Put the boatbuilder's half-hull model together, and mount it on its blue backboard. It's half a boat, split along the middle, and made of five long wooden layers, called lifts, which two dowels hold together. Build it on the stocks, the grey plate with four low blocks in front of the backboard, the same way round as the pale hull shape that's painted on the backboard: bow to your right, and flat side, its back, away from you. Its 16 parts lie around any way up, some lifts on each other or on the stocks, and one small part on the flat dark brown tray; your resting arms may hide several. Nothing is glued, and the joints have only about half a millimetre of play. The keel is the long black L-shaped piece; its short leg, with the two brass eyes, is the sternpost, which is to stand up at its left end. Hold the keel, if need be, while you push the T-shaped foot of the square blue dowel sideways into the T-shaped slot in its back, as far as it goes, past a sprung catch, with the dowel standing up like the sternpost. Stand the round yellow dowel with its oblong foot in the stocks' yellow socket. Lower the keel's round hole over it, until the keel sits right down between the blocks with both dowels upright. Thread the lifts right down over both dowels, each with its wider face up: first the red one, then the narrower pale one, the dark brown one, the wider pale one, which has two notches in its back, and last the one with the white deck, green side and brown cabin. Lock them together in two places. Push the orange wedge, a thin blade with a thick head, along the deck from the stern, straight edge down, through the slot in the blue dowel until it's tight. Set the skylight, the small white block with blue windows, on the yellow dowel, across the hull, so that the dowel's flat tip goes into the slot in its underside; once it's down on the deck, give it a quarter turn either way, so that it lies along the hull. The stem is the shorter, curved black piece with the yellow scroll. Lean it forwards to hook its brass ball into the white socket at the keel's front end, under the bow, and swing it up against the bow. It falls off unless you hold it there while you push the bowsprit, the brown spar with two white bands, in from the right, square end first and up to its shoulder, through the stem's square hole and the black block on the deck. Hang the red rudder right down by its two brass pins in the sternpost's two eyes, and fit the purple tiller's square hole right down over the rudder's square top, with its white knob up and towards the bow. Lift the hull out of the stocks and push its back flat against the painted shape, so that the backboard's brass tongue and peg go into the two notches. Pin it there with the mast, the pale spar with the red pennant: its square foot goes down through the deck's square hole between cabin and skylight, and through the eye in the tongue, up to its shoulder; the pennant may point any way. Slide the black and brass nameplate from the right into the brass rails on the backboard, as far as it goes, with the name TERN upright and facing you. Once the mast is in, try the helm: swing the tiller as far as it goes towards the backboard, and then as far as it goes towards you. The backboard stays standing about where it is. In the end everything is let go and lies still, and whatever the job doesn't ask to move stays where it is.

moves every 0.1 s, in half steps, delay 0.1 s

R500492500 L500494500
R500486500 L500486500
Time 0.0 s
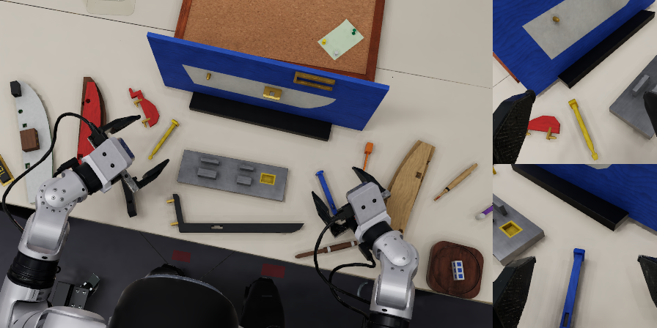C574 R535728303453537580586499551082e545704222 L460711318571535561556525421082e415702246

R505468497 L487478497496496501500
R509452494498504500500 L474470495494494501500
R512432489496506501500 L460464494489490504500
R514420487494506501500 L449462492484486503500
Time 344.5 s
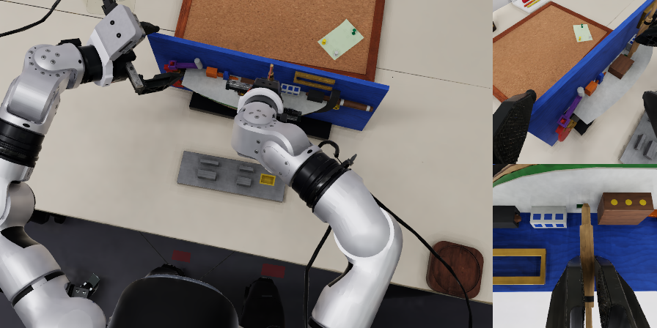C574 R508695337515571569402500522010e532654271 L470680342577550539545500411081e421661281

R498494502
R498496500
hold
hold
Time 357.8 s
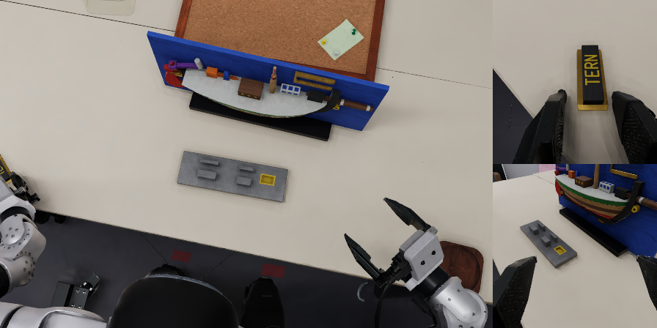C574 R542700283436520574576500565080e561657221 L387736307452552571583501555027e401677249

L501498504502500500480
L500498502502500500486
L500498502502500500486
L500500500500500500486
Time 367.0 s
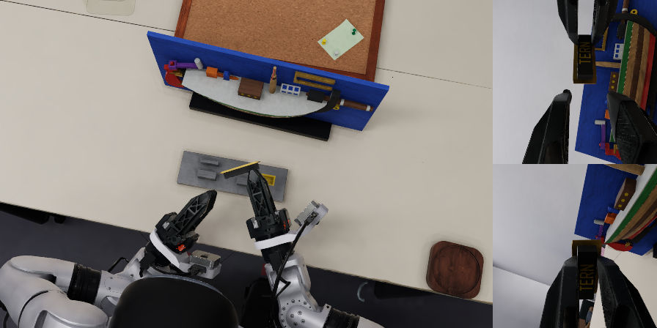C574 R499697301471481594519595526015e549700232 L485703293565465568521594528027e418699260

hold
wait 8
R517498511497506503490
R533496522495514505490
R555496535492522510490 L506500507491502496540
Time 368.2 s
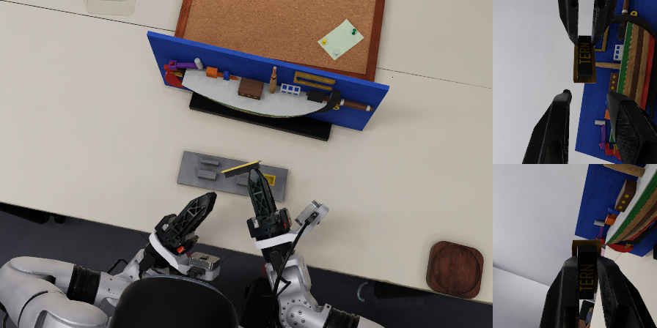C574 R500697302473481594519595525015e549700232 L485703293565465567521594528027e418699259

R566494543490528512490 L514498516482506492540
R591492554487534515490e497504497 L522496526468508484540
R612490564483538518490e485518487 L527492533461512480521
R622488566482538520490 L535488542447516472509
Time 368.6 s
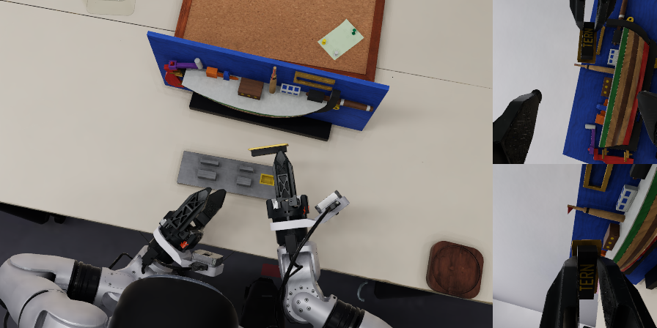C574 R513695310490485598516597517015e548700232 L488703295566469569527595517076e418699261

R624490565482536522490 L545482546438522466500
R612486556487532517490 L547480549431522464500
R597488545491526514490 L548480551429524464500
R574492531492520510490 L546478552427524464500
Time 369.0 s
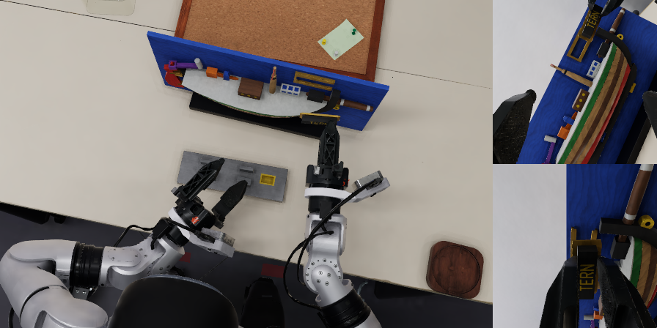C574 R532694320513494599506600506015e543705232 L495701302570483569542588479081e420697265

R556494525492514512490 L543476550429526462500
R543498517494510509490 L541474550429524462500
R532498516494508509490 L541470550430524460500
R519498510497504505490 L540470553430524460500
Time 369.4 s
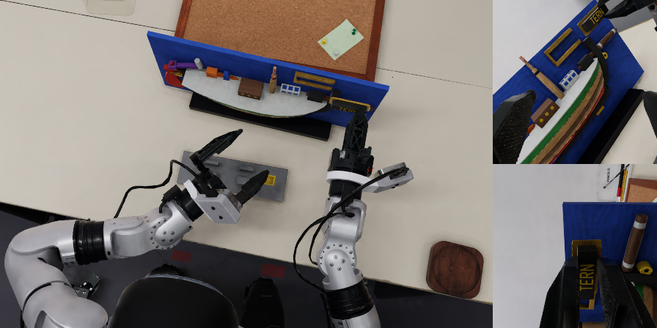C574 R542693324523498597501600501015e540707235 L503699310578497562551561439081e423695270

R506498507e477512507 L538470553432524459500
Re472516502 L529470549439522462500
R498496500 L523470542445518465500
R504496499 L515472534461512471500
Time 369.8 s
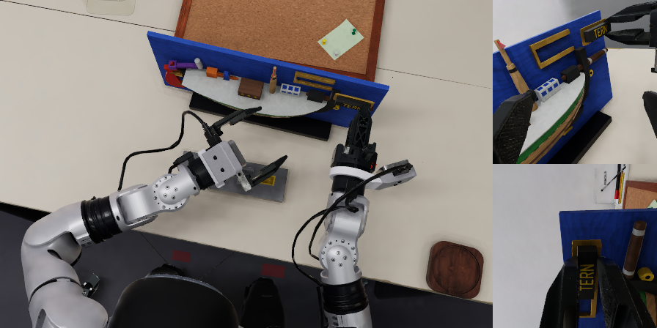C574 R544693325524500597499600501015e537708236 L509697317586503551549521415081e428695273

L512472526473510477500
R494500501e480510502 L504474520487504486500e507488513
R494500501e480510502 L503476512494502491500
L501478506499500494500
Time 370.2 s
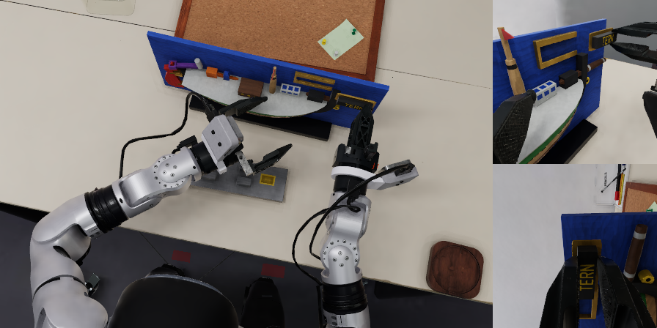C574 R543693325523500597499600501015e536709236 L511696320589503546546503411081e430695275

R506498499 L501482506
L500480508
L499480506
L499484506
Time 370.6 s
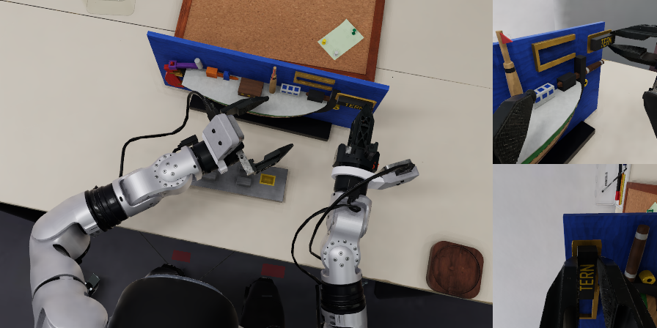C574 R544693325524500597500600500015e535709236 L512695320589502545545502411081e430694276

L499488504
L500492502
hold
hold
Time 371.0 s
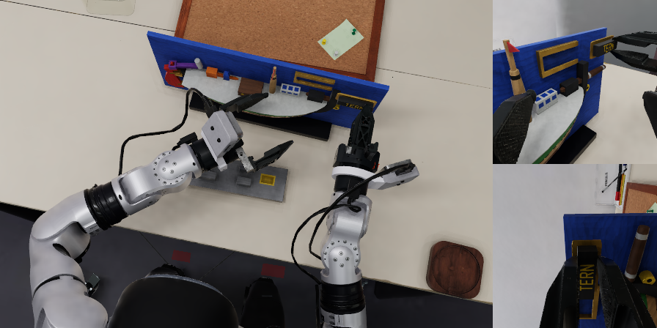C574 R544693325524500597500600500015e535709236 L511694321589501546546501411081e430693276

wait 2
R501502506498502502490
R503502512
R505502515
R505500515500504500490e477504517
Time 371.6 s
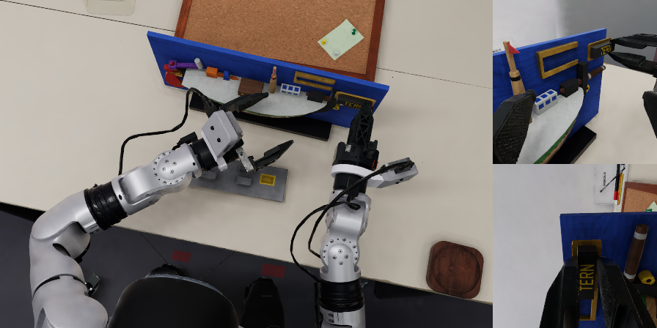C574 R544693326524501597499600499015e534709237 L511693321589501546546501411081e430693276

R505498515e471506518
R503498516
R503496512
R494496509
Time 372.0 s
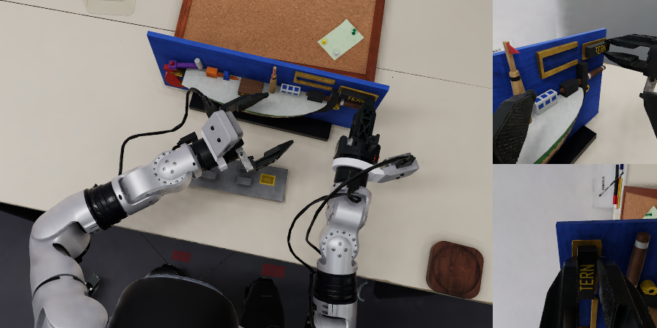C574 R545694329526502596498600499015e531710240 L511693321589501546546501411081e430693276

R491494506
R493494504e485502507
R495494503e487502505
R497494503
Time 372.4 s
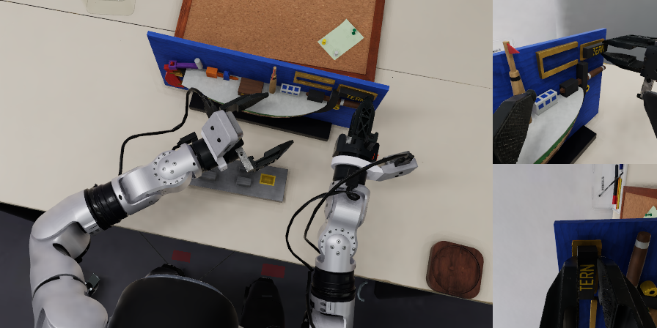C574 R545694329526501596498600499015e530710240 L511693321589501546546501411081e430693276

R498494502
R495494503
R495496503
R496498501
